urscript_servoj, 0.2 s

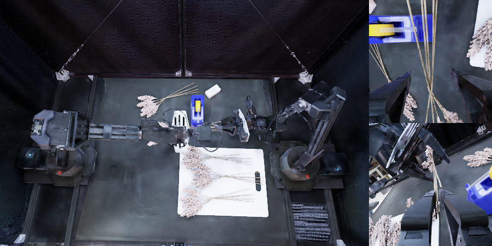R joints -53 20 64 -56 -90 31, 130 -139 122, -6 100 3, 89 7 -45, 4. L joints 5 21 -1 27 58 -7, 124 -6 108, 40 -20 -89, -91 -3 -41, 55. Camera -168 -18 971, 34 1 -94, 2 -100 0
servoj([-0.9310, 0.3523, 1.1228, -0.9706, -1.5709, 0.5472]) # right
rq_move(236) # right
servoj([0.0957, 0.3674, -0.0210, 0.4631, 1.0163, -0.1201]) # left
rq_move(2) # left

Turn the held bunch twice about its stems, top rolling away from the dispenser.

servoj([-0.9344, 0.3395, 1.1284, -0.9635, -1.5653, -0.2218]) # right
rq_move(255) # right
servoj([0.1802, 0.3519, -0.0686, 0.2290, 1.0149, 0.0342]) # left
rq_move(0) # left
